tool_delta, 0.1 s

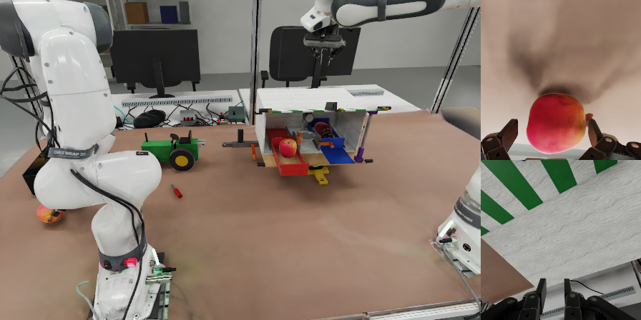R 320 241 1101, 19 87 46, -93 1 36, 22. L -657 675 750, -59 75 -30, 47 1 -88, 84. Camera 723, 0 53 85, 100 -1 0

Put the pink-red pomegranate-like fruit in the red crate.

R500500500 L502502515499500499501
